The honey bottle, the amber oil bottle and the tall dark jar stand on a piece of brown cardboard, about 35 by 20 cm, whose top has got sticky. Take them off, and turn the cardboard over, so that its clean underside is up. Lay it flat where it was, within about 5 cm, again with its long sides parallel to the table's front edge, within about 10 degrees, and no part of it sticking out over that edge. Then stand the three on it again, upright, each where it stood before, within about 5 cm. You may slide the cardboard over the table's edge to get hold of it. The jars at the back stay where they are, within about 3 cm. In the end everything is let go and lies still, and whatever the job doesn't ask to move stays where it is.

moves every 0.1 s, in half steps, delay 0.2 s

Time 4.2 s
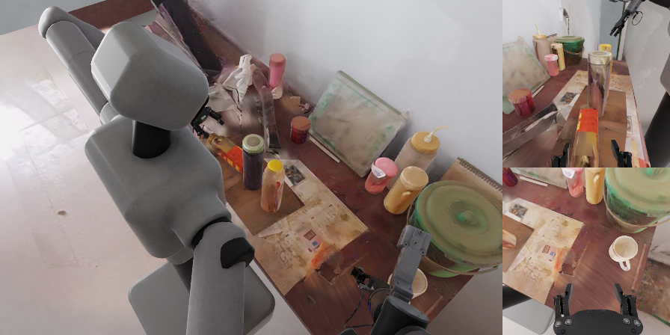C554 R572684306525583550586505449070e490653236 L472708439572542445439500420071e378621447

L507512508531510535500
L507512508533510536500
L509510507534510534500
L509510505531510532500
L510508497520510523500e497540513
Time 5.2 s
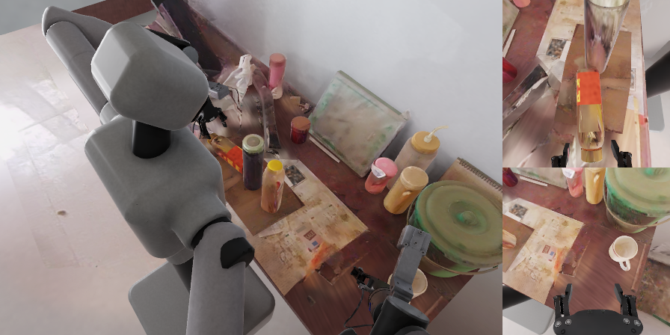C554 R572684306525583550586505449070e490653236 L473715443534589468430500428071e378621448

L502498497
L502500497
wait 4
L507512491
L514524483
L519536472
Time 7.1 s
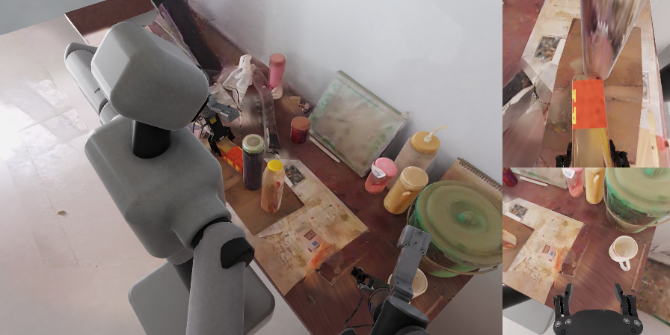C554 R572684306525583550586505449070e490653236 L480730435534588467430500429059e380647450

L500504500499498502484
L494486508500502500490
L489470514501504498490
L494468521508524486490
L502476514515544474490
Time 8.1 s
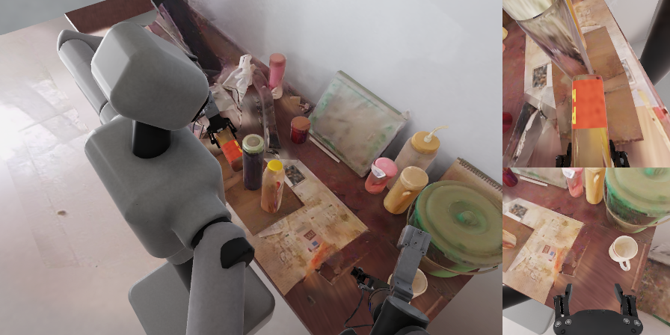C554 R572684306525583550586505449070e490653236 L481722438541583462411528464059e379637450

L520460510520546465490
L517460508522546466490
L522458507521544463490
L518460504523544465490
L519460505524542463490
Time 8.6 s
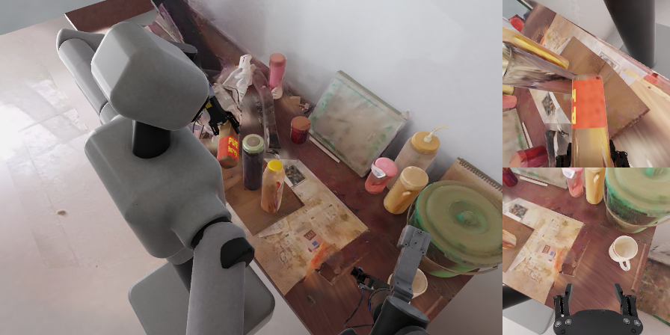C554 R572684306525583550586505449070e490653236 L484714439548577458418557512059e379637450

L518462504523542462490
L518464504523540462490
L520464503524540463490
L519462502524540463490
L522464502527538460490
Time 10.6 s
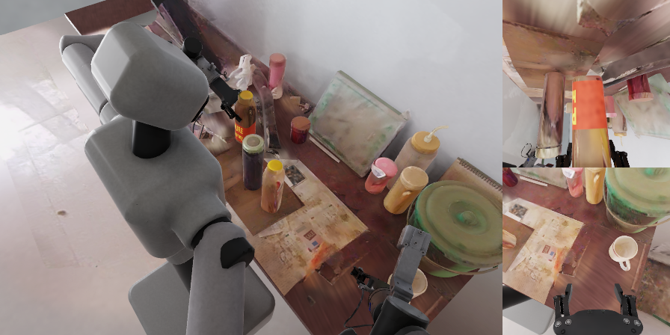C554 R572684306525583550586505449070e490653236 L499690440570547447560500580059e380641451

L500498503
L502496501
hold
hold
hold
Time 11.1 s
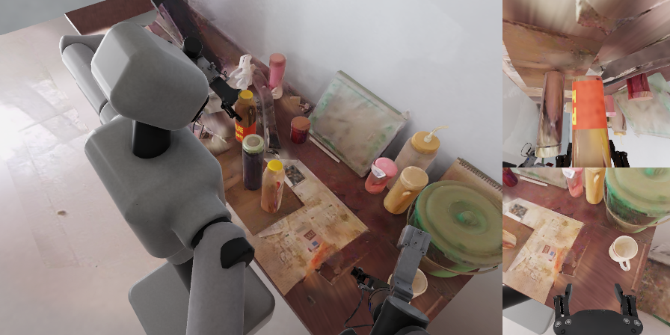C554 R572684306525583550586505449070e490653236 L499690440571547447560500580059e381643451

L522498492
L542496482
L581484459
L605484445
L619480430497504495490
L620484429498504496490
L618490428e612534519
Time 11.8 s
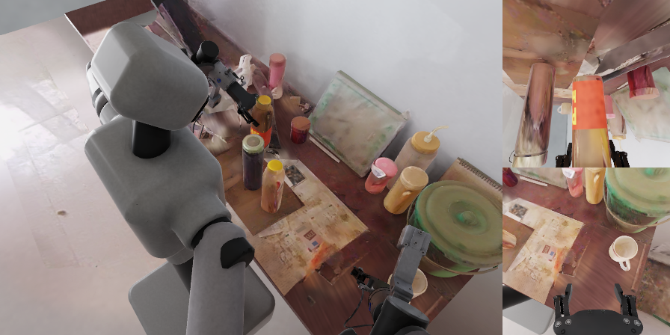C554 R572684306525583550586505449070e490653236 L515690433570549448559501581059e392662452

L615494425e609514517
L608502425
L608506422
L604510416e608500496
L602514415e605486493
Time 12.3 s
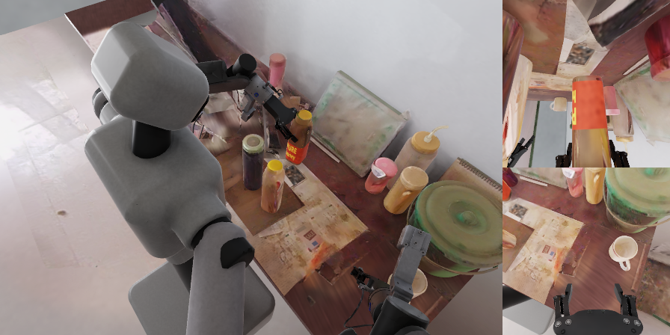C554 R572684306525583550586505449070e490653236 L544690417571548448559500581059e421672455

L595522415
L593524408
L588530401e598492466
L584534400e594482465
L567540415
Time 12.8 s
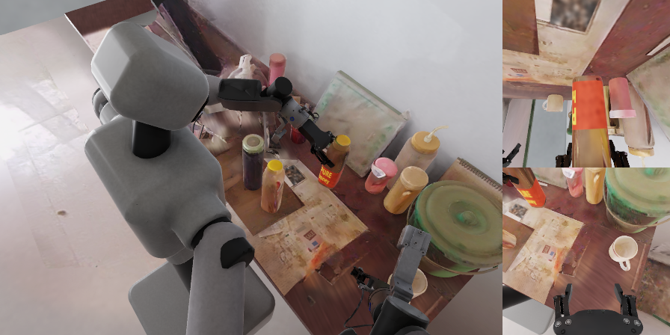C554 R572684306525583550586505449070e490653236 L570695396571547447559501581059e447674449

L554538425
L533534452
L515530471e520490490
L504530488e509486502
L502528494
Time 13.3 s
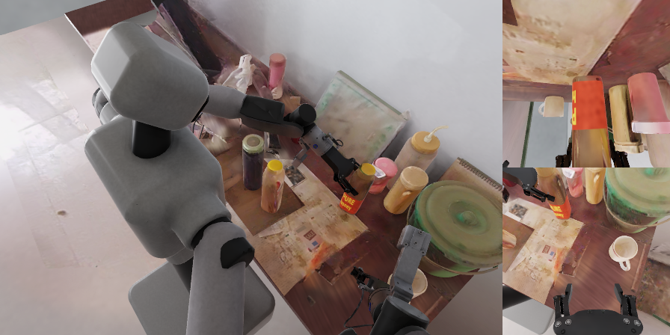C554 R572684306525583550586505449070e490653236 L584703379570547447560501580059e463673440

L501514496
L499506494
L498506496
L498506496
L498506496
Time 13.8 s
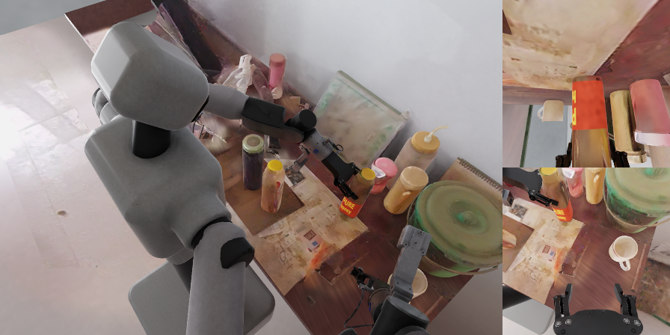C554 R572684306525583550586505449070e490653236 L585707378571547447560500580059e464671440

L498506496
L498504496
L498504496
L498504496
L498504499
L498504499
L498504499
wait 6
L497502500500500500514
L497502500500500500512
L500500503501500498509
L505488507
L503488505
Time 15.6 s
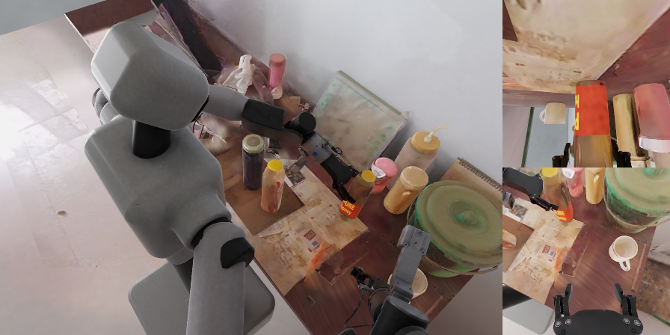C554 R572684306525583550586505449070e490653236 L584709377570548447561501580069e464672440

L503490505e500486510
L485486519e486482524
L465482531
L441468555499498502500
L424452567
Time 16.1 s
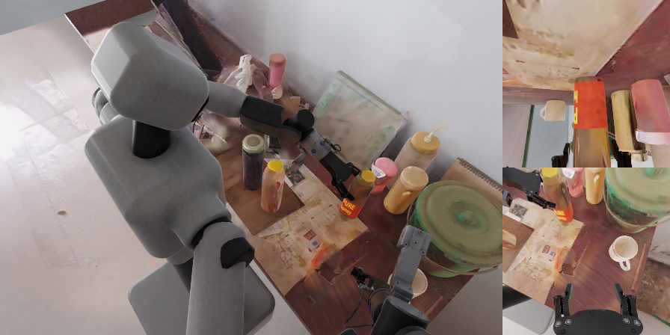C554 R572684306525583550586505449070e490653236 L582706380570547447561500580070e461670443

L419446584495494503500
L418442585489492507500
L419448586480486512500
L422454586472482519500e406470535
L422468579459474529500e407476524
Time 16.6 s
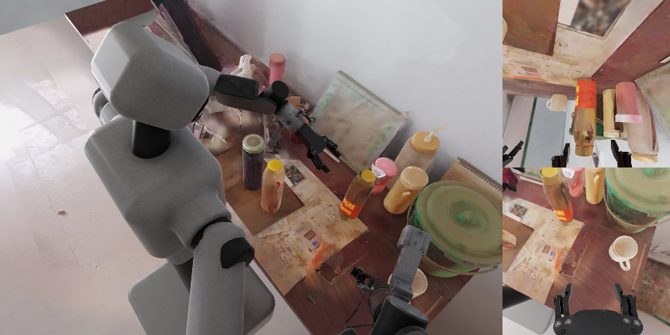C554 R572684306525583550586505449070e490653236 L562694398570547447557509582070e441665456

L425472579452466536500
L427484570447464538500
L428490563447464538500
L429500554447466538500
L433506549446466536500
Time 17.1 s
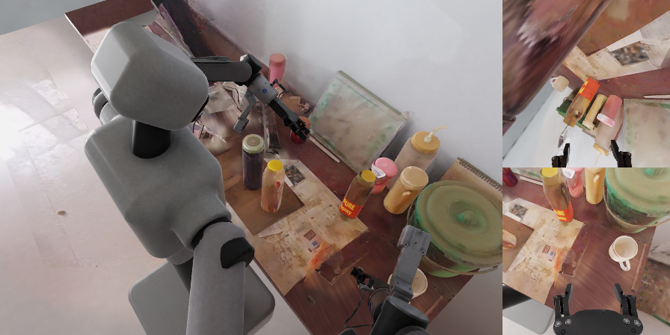C554 R572684306525583550586505449070e490653236 L543686416571545445525557579070e418661460

L432512541445466538500
L430516537445466541500
L432522528447468542500
L433526521447468542500
L434528512445468541500
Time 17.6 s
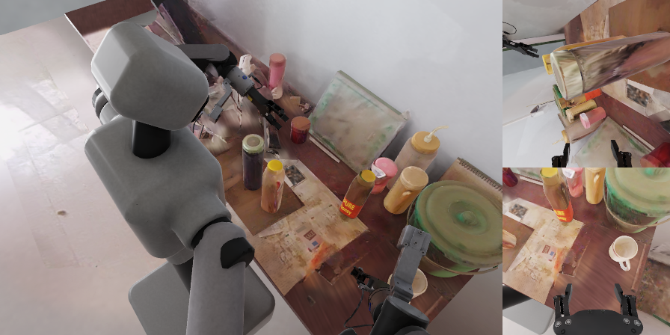C554 R572684306525583550586505449070e490653236 L526686426573541445480590539070e400654458

L433530508444470542500
L434534499444470542500
L438534495445470541500
L439538480444470542500
L441540471444472545500
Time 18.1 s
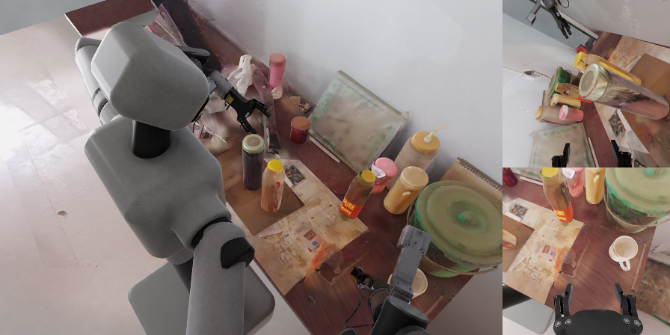C554 R572684306525583550586505449070e490653236 L510691428574538444445581481070e386645454

L443538460444472545500
L448538456443472544500
L450538450444474542500
L452538452447474542500
L461528462458480533500
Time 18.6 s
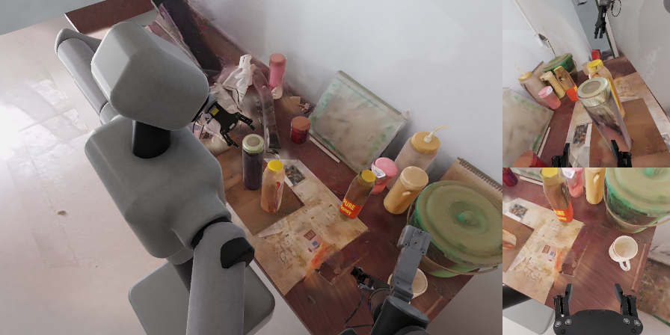C554 R572684306525583550586505449070e490653236 L498699421575537445434534433070e378636450

L469522471470488522500
L484512485484494510500
L492508494495498506500
L497502498
hold
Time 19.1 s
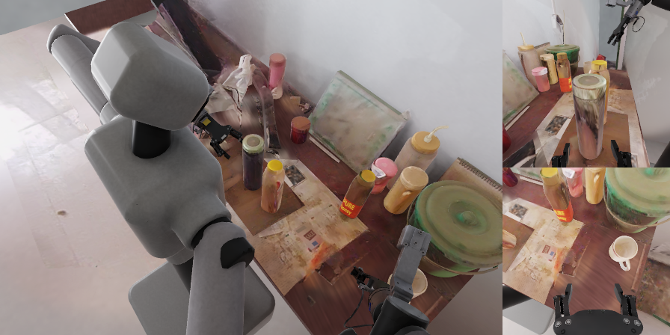C554 R572684306525583550586505449070e490653236 L491704414574537444439501420070e376633448

hold
hold
hold
hold
hold
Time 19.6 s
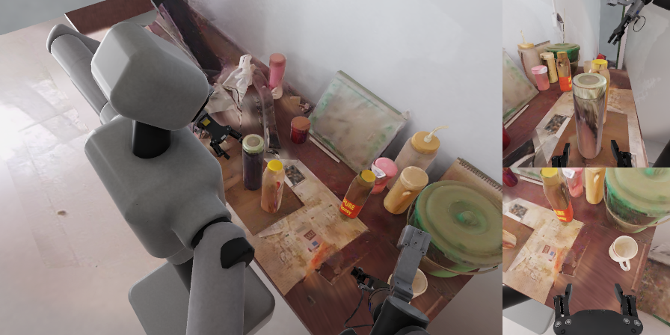C554 R572684306525583550586505449070e490653236 L491704414574538444440500420070e376633448

L514500488
L531500476
L555496457
L569494445
L559492447
L544492461
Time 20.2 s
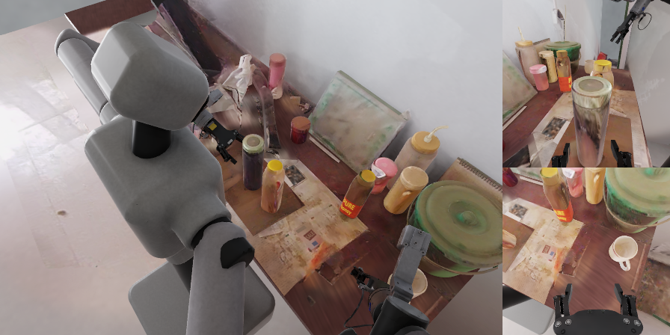C554 R572684306525583550586505449070e490653236 L498705409574539445441500419070e379638450

L523494480498500499476
L510494490498500499476
L505496497500500497482
L505496497500502497482
L502498497498500499482
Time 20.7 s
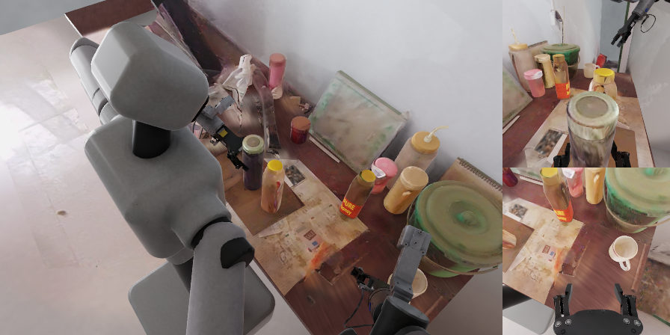C554 R572684306525583550586505449070e490653236 L505704402574538445440499420065e384645453

L504498498
L504488498
L502478497
L501474498
L502474501
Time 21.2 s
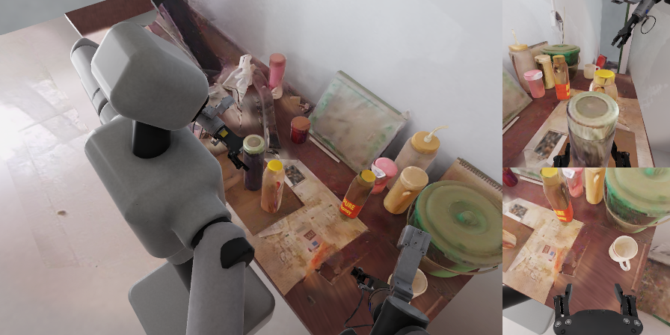C554 R572684306525583550586505449070e490653236 L506703402574538444440499420065e384646453

L502484501
L502492501
hold
hold
hold
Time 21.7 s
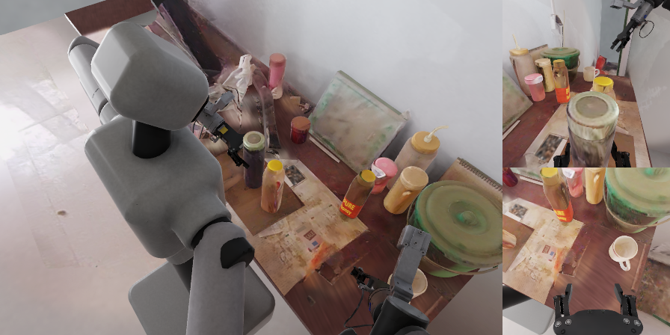C554 R572684306525583550586505449070e490653236 L506700402574537444440499420065e384645453

hold
L525498504
L551500507
L590498505
L617498506
L635494500
L637494494
L638492484
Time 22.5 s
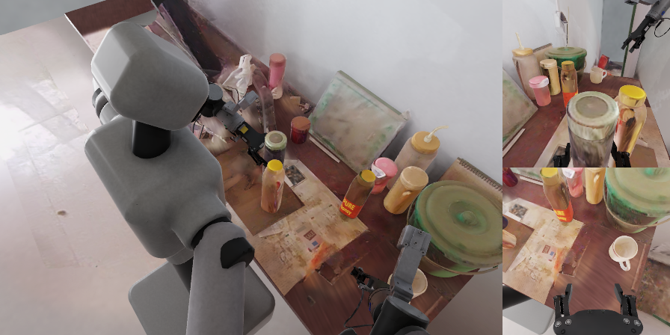C554 R572684306525583550586505449070e490653236 L525701403574539445441499420065e398657457

L636494480
L633494470
L631496463
L604502462
L579508468
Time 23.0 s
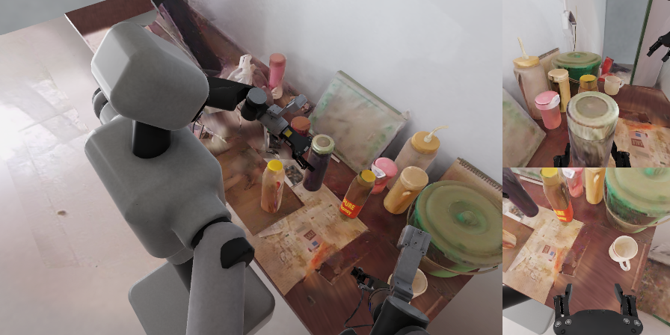C554 R572684306525583550586505449070e490653236 L558701399574538445441499420065e429671455

L546522480
L523528490
L508520496
L501510496
L499502494
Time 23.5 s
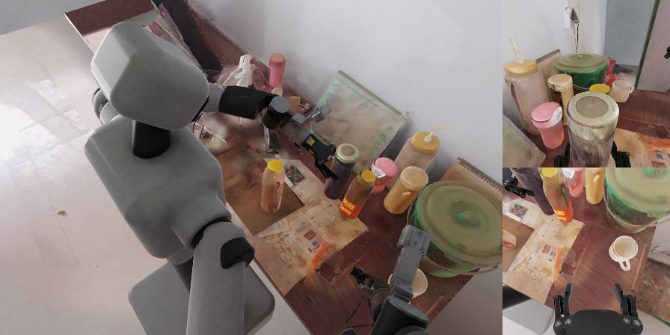C554 R572684306525583550586505449070e490653236 L572704394575537445441500420065e444674450

L499502494
L501502496
L501500496
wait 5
L500500500500500500514
L498500499500500500507
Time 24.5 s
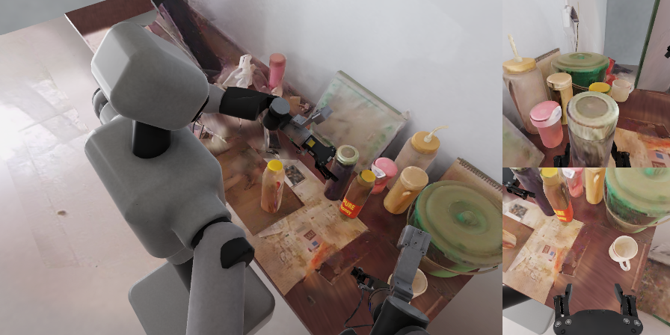C554 R572684306525583550586505449070e490653236 L573705393574537445440499420065e444675450

L497500500500500500505
hold
L498504503
L498502503
L480502520
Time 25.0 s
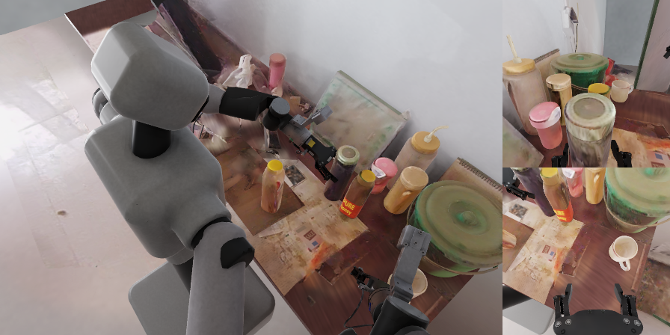C554 R572684306525583550586505449070e490653236 L572704393574537444440500420070e443674450

L462502532
L429502551
L403500558
L385502552
L376502537
L370502520
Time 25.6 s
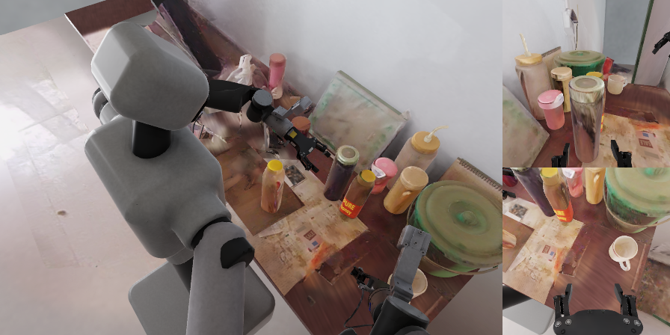C554 R572684306525583550586505449070e490653236 L556704403574537444440500420070e427671455

L369502514
L367502494
L368502483
L383504451
L396506431
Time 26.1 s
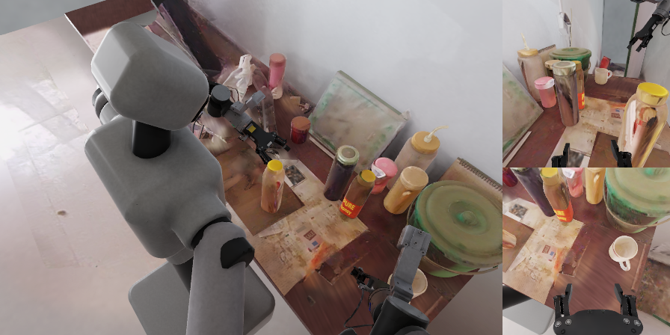C554 R572684306525583550586505449070e490653236 L524703406575536445440500420070e398660456

L430504427
L459504442
L482502468
L493502489
hold
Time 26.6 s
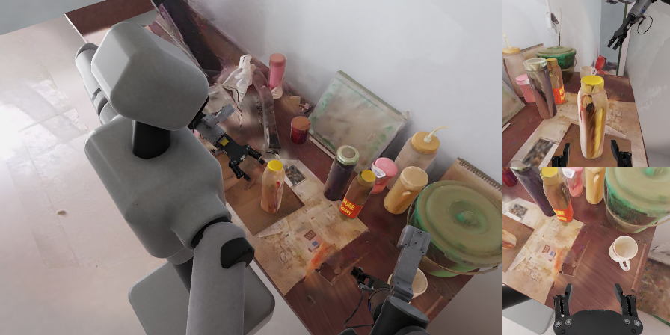C554 R572684306525583550586505449070e490653236 L506704393575537445440500420070e386650453

hold
L513502490
L529502477
L551496458
L566496448
L559492455
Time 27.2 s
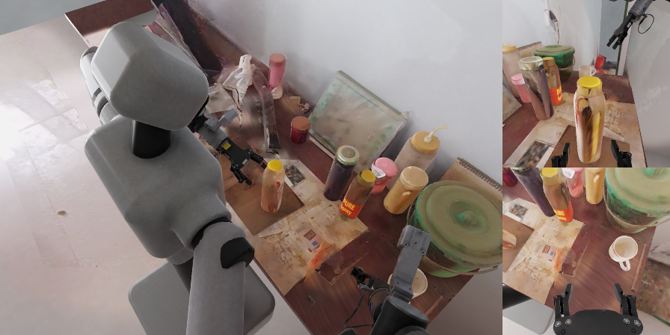C554 R572684306525583550586505449070e490653236 L510705389574538445441499419070e389654454

L543492465
L522496485501502498471
L509498492501502498471
L504500498500502500482
L503500500500500500482
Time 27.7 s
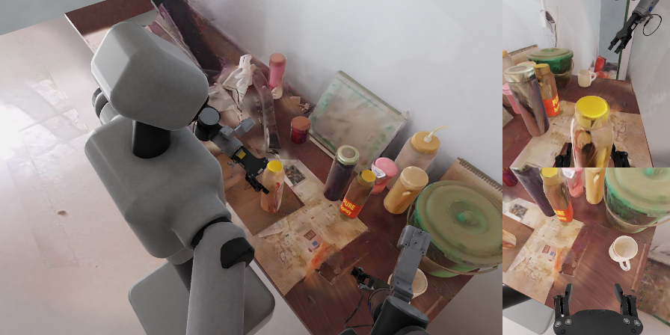C554 R572684306525583550586505449070e490653236 L520704381574537444440500420060e400666455

L503500500500500500483
hold
L501492498
L501482498
L501474498
L503470500
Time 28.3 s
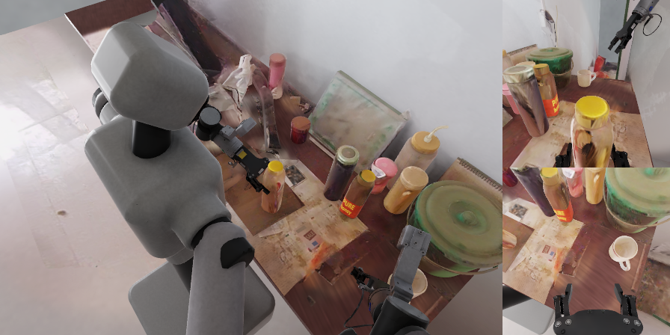C554 R572684306525583550586505449070e490653236 L520704381574538444440499420059e400666455

L502480501
L502488501
L502492501
L500492500
L500494500
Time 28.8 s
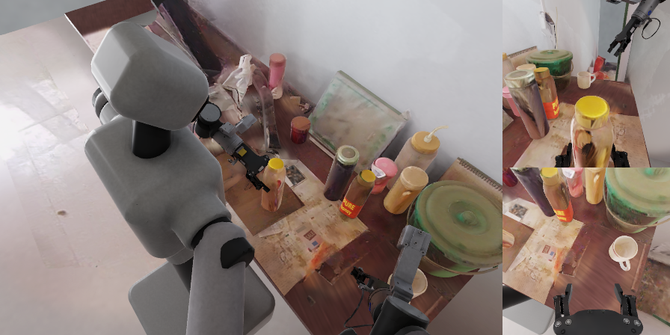C554 R572684306525583550586505449070e490653236 L520701381574538444440499420059e400665455

L500496500
L502496501
hold
hold
hold
hold
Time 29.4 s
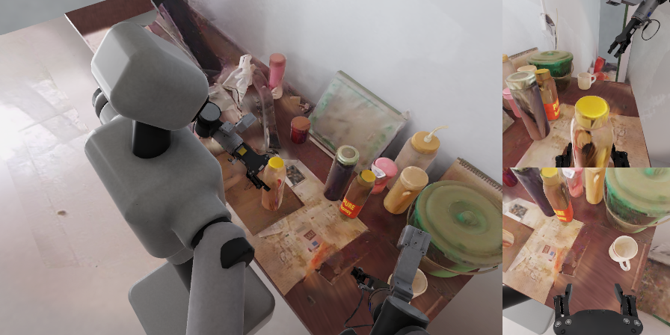C554 R572684306525583550586505449070e490653236 L520700381574538444440500420059e400665455

L517500511
L534500524
L568502549
L587502564
L601500575
L606500576
L606500576
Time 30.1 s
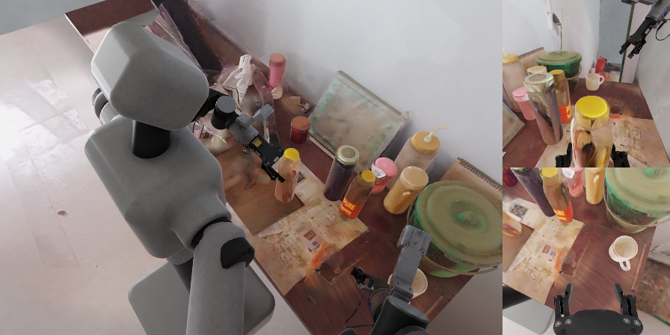C554 R572684306525583550586505449070e490653236 L531700389573538443439499421059e408667456

L601500575
L581504559
L562510544
L534520522
L517528511
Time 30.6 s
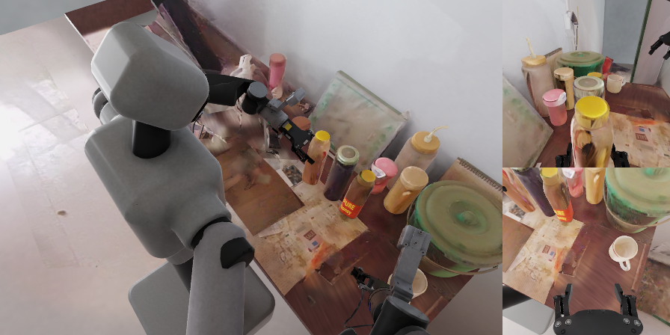C554 R572684306525583550586505449070e490653236 L556701407574537444439500420059e426671456

L504520501
L501512498
L501504496
L501504496
L500504497
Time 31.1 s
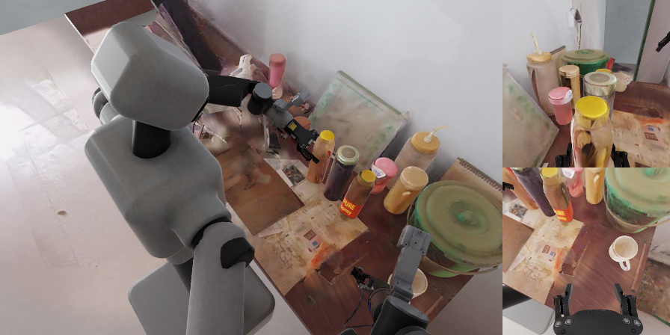C554 R572684306525583550586505449070e490653236 L560704410574537444440500420059e430672455

L500504497
L501504498
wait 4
L499502502500500500514
L499502502500500500512
L497502500500500500510
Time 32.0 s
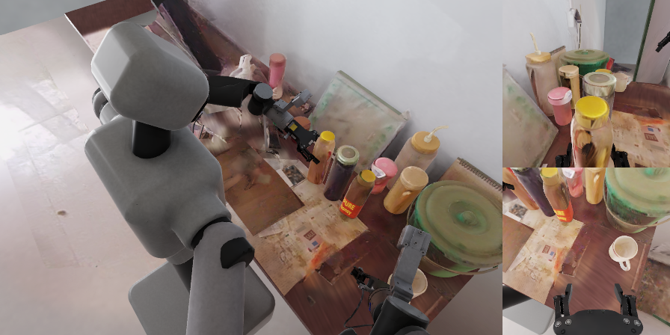C554 R572684306525583550586505449070e490653236 L560704409574537444440500420060e430672455

hold
L497500500
L498500503
L480500515
L463500527
L438500550503500502500
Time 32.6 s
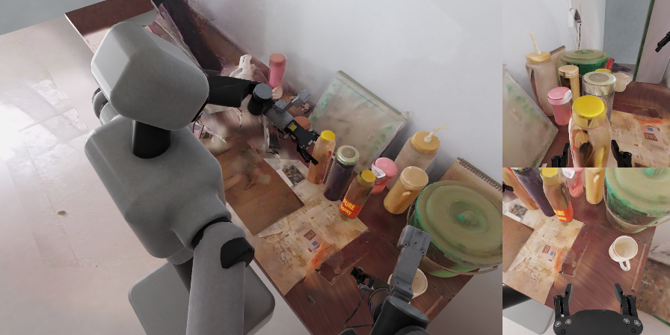C554 R572684306525583550586505449070e490653236 L559705410574537444439500420070e429671455

L416500564506504502500
L413502569525518510460
L418506562542530518460
L429494558548534517473
L430496557548534517491
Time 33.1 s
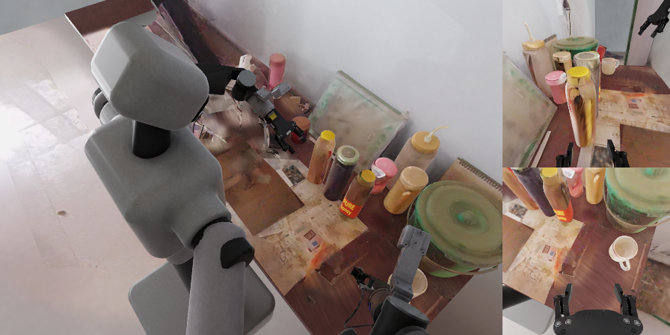C554 R572684306525583550586505449070e490653236 L540707422565549442431505428048e416664459

L432500554548534517500
L436504552548536517500
L436508549546536516500
L439512549546536516500
L437520547546536519500e507452508
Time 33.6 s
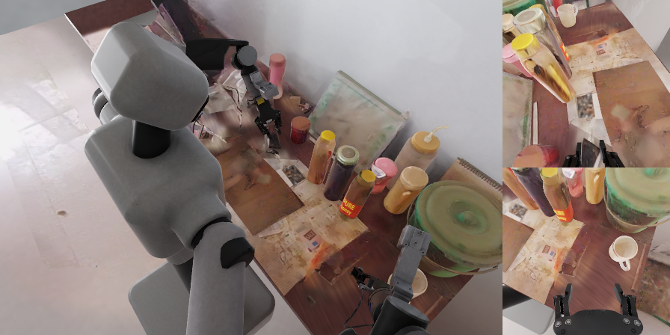C554 R572684306525583550586505449070e490653236 L521709436535581454410517460030e416652463

L438524546546536519500e507450508
L436530549548538517500
L436536546548538517500
L447540535540532517500
L460542525533528516500e516472502
